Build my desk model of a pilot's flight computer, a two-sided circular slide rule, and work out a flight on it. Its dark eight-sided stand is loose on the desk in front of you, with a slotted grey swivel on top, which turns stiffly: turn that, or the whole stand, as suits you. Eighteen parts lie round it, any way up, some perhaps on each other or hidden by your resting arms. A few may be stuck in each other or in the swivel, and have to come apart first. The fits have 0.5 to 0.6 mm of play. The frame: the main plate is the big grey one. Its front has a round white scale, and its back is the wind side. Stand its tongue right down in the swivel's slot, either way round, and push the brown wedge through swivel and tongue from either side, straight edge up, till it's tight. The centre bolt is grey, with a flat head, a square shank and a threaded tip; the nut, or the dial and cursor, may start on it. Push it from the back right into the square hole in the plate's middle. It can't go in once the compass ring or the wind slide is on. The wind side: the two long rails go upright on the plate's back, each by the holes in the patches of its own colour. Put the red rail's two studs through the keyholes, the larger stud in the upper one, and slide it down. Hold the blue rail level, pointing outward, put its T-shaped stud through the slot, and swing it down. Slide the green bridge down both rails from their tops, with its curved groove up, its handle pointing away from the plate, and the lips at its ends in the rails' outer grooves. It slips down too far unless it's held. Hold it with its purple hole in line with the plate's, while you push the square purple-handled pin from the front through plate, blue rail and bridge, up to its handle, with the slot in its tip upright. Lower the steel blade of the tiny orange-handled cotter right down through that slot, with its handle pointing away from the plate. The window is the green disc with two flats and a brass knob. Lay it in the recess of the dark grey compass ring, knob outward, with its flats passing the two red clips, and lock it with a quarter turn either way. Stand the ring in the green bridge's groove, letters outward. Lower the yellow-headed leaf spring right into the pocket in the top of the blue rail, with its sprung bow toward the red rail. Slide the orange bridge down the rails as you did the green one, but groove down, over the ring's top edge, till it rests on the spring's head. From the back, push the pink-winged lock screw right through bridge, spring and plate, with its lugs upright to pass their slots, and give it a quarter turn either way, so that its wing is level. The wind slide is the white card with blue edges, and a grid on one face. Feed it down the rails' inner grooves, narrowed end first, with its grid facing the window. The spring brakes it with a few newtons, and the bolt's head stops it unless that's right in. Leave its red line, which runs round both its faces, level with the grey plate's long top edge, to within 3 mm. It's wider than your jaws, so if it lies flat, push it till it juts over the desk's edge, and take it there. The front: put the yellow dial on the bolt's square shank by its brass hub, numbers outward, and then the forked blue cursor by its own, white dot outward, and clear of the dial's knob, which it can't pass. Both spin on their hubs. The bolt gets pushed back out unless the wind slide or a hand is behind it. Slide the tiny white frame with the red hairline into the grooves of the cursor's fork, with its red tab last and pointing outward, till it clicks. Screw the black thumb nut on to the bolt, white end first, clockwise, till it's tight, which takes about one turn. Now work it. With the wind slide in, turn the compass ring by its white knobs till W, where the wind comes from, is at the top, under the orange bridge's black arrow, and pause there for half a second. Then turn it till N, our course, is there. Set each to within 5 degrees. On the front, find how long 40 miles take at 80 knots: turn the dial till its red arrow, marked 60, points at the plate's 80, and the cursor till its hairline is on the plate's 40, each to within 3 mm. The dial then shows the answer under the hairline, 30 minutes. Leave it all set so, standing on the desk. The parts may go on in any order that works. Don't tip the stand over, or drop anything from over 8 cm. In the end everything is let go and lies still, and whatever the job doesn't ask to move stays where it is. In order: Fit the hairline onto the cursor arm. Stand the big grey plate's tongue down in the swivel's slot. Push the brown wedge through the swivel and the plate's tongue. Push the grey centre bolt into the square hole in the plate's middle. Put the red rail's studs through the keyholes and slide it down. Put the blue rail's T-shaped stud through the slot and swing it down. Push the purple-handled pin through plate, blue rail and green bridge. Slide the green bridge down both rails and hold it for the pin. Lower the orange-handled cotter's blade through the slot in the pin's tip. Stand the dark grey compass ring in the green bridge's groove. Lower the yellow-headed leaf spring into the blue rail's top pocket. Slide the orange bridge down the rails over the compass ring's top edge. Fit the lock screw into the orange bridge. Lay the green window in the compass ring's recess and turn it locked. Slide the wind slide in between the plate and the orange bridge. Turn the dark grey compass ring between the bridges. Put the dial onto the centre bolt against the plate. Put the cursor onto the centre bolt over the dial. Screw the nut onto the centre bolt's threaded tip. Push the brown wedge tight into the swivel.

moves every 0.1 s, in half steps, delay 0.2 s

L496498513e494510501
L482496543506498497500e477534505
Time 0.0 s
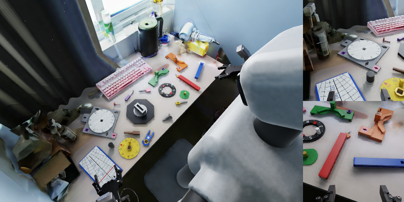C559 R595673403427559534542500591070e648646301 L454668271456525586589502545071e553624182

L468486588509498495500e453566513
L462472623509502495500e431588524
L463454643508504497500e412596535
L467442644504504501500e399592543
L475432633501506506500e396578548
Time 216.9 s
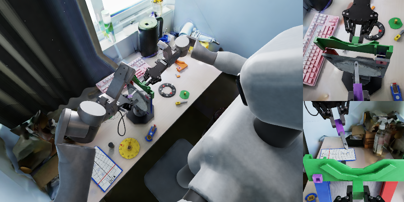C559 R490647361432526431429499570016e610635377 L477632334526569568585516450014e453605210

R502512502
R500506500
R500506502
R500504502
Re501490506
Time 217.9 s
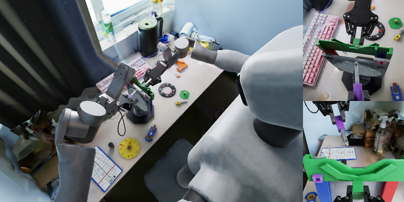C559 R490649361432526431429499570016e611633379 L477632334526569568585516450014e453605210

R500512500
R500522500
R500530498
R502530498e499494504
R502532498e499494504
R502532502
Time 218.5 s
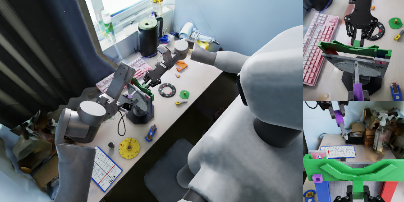C559 R490652361432525431429499570016e611633378 L477632334526569568585516450014e453605210

R500528500
R500530498
R500534498
R502534498
R501532496e494498503
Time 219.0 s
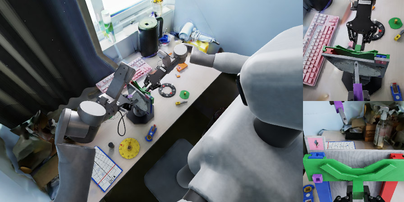C559 R490659361432526431429499570016e611633378 L477632334526569568585516450014e453605210

R501532496e492496503
R500530500
R502536500
R500532498
R502534498
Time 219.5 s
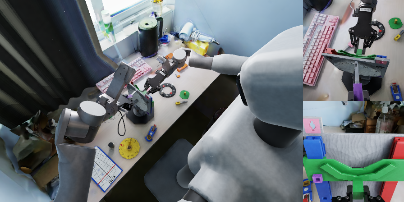C559 R490667361432526431429499570016e609634378 L477632334526569568585516450014e453605210

R501530496
R501528496
R501526496e490496503
R502524498e491494505
R502514500
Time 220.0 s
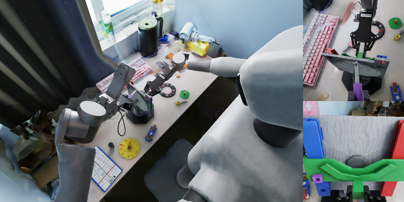C559 R490673361432526431429499570016e608636377 L477632334526569568585516450014e453605210

R500512498
R500514498
R500516498
R500516498
R501516496
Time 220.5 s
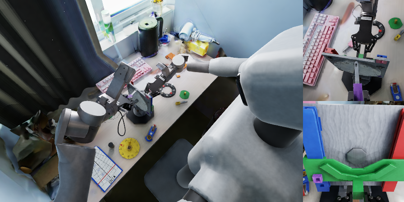C559 R490677361432526431429499570016e607635377 L477632334526569568585516450014e453605210

R501514496
R501514496e495494505
R501510496e495492507
R502508500
R500508500
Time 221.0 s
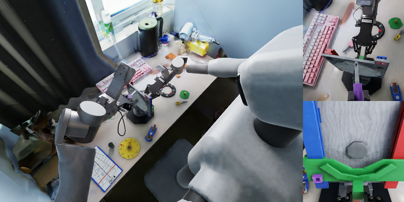C559 R490680361432525431429499570016e605636377 L477632334526569568585516450014e453605210

R500510500
R500510498
R502510498
R501510496
R501512496
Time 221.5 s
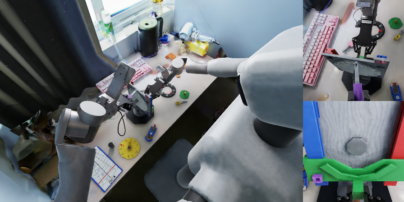C559 R490681361432526431429499570016e605635377 L477632334526569568585516450014e453605210

R501512496
R501510496e495492505
R501508496e495490507
R502506500
hold
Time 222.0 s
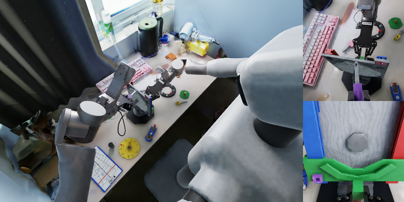C559 R490683361432525431429500570016e604635377 L477632334526569568585516450014e453605210

hold
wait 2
L500504500502500498490e501502496
L500510502503504493490e505506493
L498518500504508487490e508512489
L493528497505510481490e512516482
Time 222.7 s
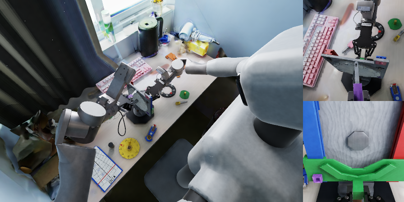C559 R490684361432526431429500570016e604635378 L478632334528568568585516450014e454606210

L488540490507512479490e515518478
L485552478507514481490e517520475
L483560466505516481490e519518475
L484564458506516483490e517516475
L483564454504512487490e517512475
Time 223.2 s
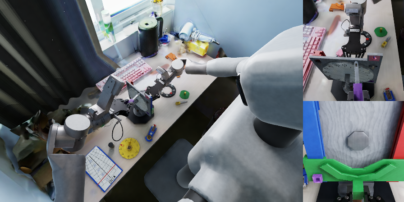C559 R490684361432526431429500570016e604635378 L477640332547557568579507439014e456610206

L489560451501510492490e515508480
L492548457501510494490e512506484
L494530473499506496490e507504491
L494514489e503500495
L497502496
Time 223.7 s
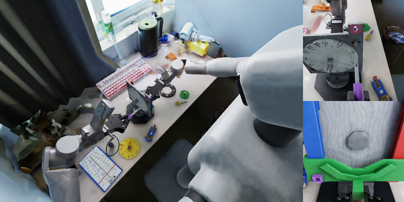C559 R491684361432526431429500570016e604635378 L475654321560549563571502430014e460614202

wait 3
L502532512e499518510
L520604538e501560536
L553660555e510592557
L565638543499502494490e515580548
L539564518499502494490e509538523
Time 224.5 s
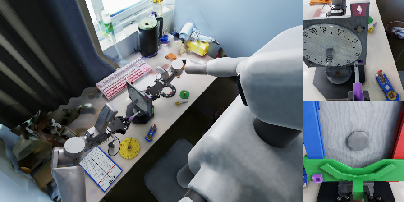C559 R491684361432526431429500570016e604635378 L476668326559551563572504430014e460619205

L509514505
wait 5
L503498504
L507498507
L511500508
L511500508
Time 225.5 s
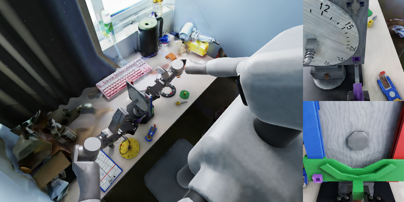C559 R491684361432526431429500570016e604635378 L483680330561549562571502430014e462628210

L507500507
L507500507
L509502507
L507500507
L505500505
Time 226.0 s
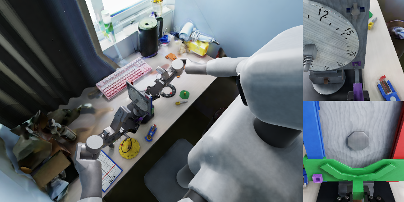C559 R491684361432526431429500570016e604635378 L485680332561549562571501430014e462629211

hold
hold
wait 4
L503500504
L505500505
L512500512
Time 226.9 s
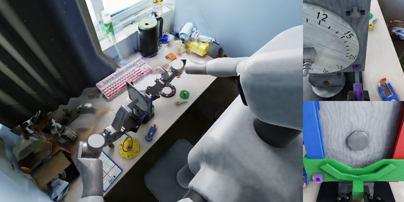C559 R491684361432526431429500570016e604635378 L486680332561549562571501430014e462629212

L517500518
L512500512
L510500511
L512500510
L512500512
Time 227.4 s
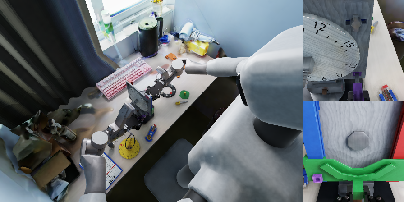C559 R491684361432526431429500570016e604635378 L489680335561549562571501430014e462631214

L507500509
L507500507
L507500507
L509500509
L507500507
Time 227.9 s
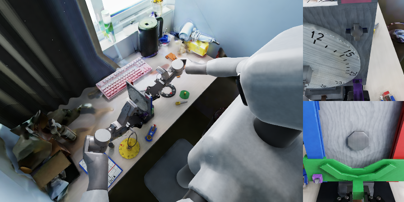C559 R491684361432526431429500570016e604635378 L491680338561549562571501430014e462632216

L505500503
L503500504
L503500504
hold
hold
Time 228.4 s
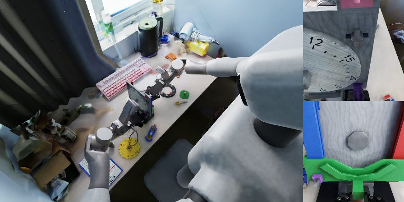C559 R491684361432526431429500570016e604635378 L492680339561549562571501430014e462633217

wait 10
L502500502
L500500500
R500500500500498498514 L500500500500500500514
R500500500500498498508 L500500500500500500508
R500500500500500500506 L500500500500500500505
R501504504
R503504504
R503504504
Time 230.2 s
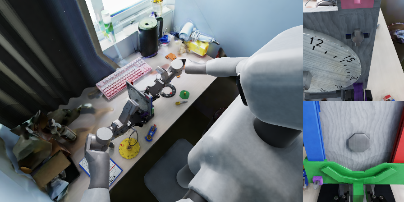C559 R490683360433526431428500569024e603635378 L492680339561549562571502430021e462633217

R505504507 L500496500
R508502511 L500494498
R508502511 L500494498
R508502511 L498494498
R508502511 L496492499
R508500511 L496490499
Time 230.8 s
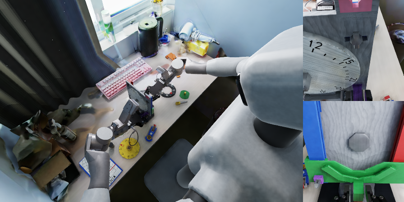C559 R491683361433526431428500569024e604634378 L492680339561549562571502430021e462632217

R508500511e503488508 L495490497
R508500513e503486510 L497492496
R508502513 L498492498
R508502513 L498492498
R508502511 L496494499
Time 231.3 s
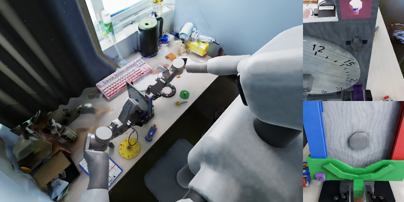C559 R492682362433525430428500569024e604633379 L492678339561549562571502430021e462632216

R506500511 L496494499
R506500511 L498492498
R508500511 L497492496
R506500511 L497494496
R503500508 L498498498
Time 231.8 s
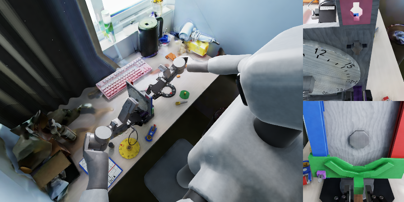C559 R494682363433526430428500569024e605632380 L492676339561549562571502430021e462631216

R501500506
R501502506
R501502506
R501500506
R501502506
R501502506
R501502506
R501500506
R501500506
R501500504
R501500504
R505502505504498499500e502496502
R515504508514492500500e505488507
R528506512528484500500e510476515
R541506520542476498500e513466518
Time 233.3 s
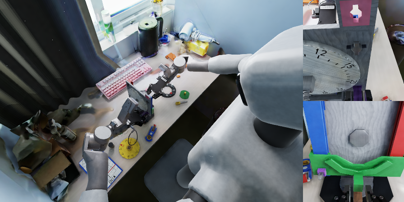C559 R495683364434528430427498568024e605631380 L492676338561549562571502430021e461631216

R553506533550470497500e517458522
R564508549558466497500e522452523
R575510568564464495500e525448521
R579506585565464490500e527446518
R581500599565466488500e529446516
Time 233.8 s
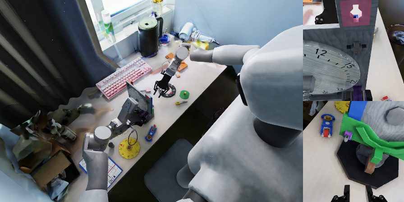C559 R509687373453560435412476541024e609622385 L492676338561549562571502430021e461631216

R581492607563470489500e532448511
R577484610559474487500e533454507
R570478603553478486500e529460504
R556476589545482487500e523468503
R542476567533486491500e518476501
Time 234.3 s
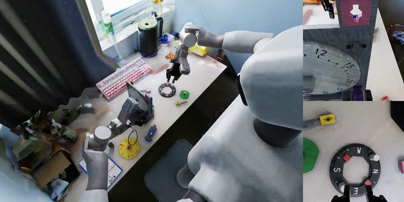C559 R530687399477593470403476499024e616610388 L492676338561549562571502430021e461631216

R526484539518492495500e512486500
R511494517506498497500e504494499
R505500503
hold
hold
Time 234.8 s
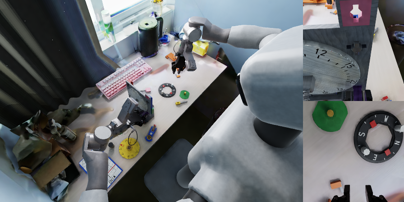C559 R537683411485598488402483487024e620606388 L492676338561549562571502430021e461631216

hold
R504504501504498499500e504500499
R513516506512496496500e510504497
R524528509521492493500e515508494
R530536510527488490500e519512491
R530532510529486492500e523512491
R524526509531484493500e525512490
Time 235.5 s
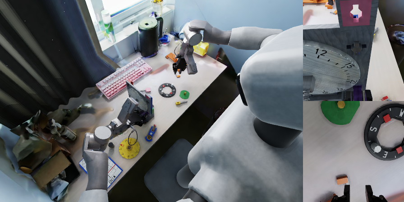C559 R541687414489599499403489481024e622606387 L492676338561549562571502430021e461631216

R517518508530484496500e523510491
R508512503522486499500e519508491
R506508501512492500500e513504494
R504504497e506502497
hold
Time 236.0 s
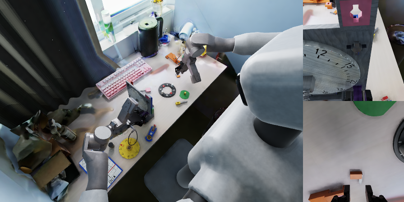C559 R545691417491597523406499467024e627609385 L492676338561549562571501430021e461631216

hold
hold
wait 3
R500500500500500500511
R500500500500500500511
R500500500500500500507
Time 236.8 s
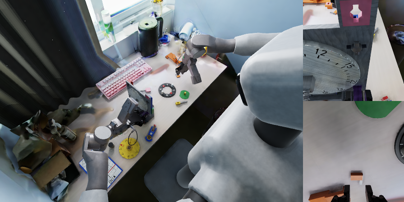C559 R545691417491597524406500466025e628609385 L492676338561549562571501430021e461631216

hold
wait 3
R500508502
R498514502
R498512502
R498510502
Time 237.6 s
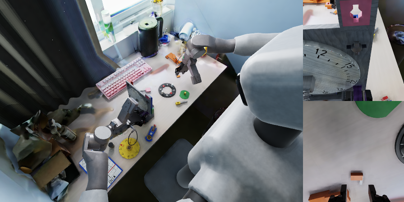C559 R545692417491597524406500466034e627609385 L492676338561549562571501430021e461631216

R498512502
R500514502
R500514502e493492505
R498512502e493490505
R497506505
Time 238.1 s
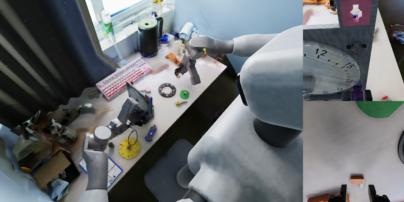C559 R545695418491597524406500466034e627610385 L492676338561549562571501430021e461631216

R497506505
R499504504
R498506502
R496508503
R498510500
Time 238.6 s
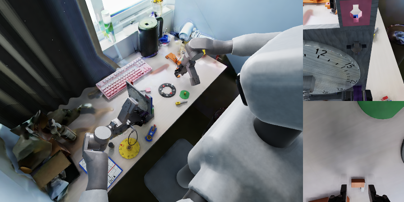C559 R545696419491597524406500466034e626609386 L492676338561549562571501430021e461631216

R498510500
R500510502
R500510502e493492505
R500510502e493490505
R497504505
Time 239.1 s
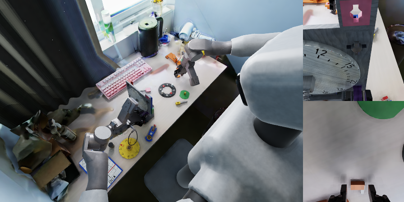C559 R545699419491597524406500466034e625609386 L492676338561549562571501430021e461631216

R497502505
R496500503500500500466
R496500503500500500466
R498500500500500500478
R498500500500500500479
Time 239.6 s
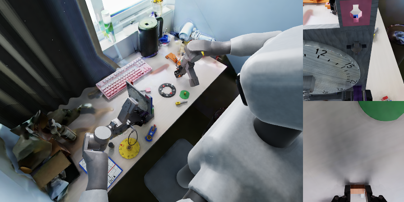C559 R545700419491597524406500466022e624608386 L492676338561549562571501430021e461631216

R498498500500500500479
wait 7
R500494500
R500486500
R500480500
R500480502
R500488502
R500494502
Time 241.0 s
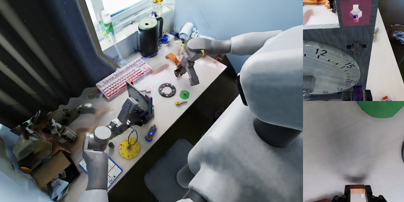C559 R545697419491597524406500467022e624607386 L492676338561549562571501430021e461631216

hold
hold
R472486486497492507490e496498503
R397448448489474524490e479496507
R312388392478452544490e456494515
R270326336472434557490e438488517
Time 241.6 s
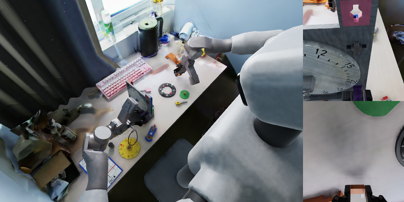C559 R540694416486597521408495462022e623607387 L492676338561549562571501430021e461631216

R359378392483458537490e459490512
R381358368484450539490e457484510
R379302296475426548490e441476511
R418350356485450535490e455482509
R461370372490454526490e460482506
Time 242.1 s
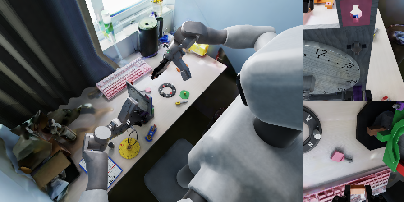C559 R499658380448584483446453430022e613604390 L492676338561549562571501430021e461631216

R482362349486444526490e458480504
R488380376489456524490e466482503
R499454456497484508490e488492502
R501490492
hold
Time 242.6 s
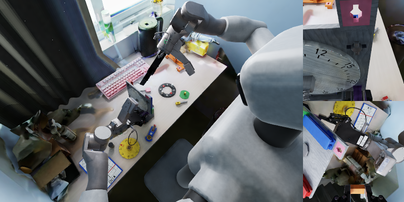C559 R490626347445568451489436424022e602599391 L492676338561549562571501430021e461631215

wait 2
L486472488505504505500e496484486
L462414461518510515500e489450455
L449372441528518524500e488422433
L462396445522516523500e494430444
L484452474510506513500e498466474
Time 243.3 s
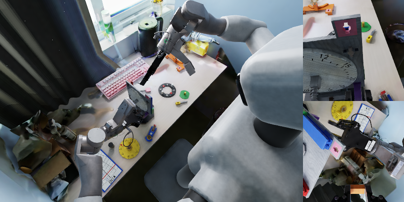C559 R490626346445567451490436424022e602599391 L487665333561548563567512426021e460626211

L499488494
hold
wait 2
L503486506505506507500e497502507
L505454519518518526500e491500520
L509414535535532547500e481498535
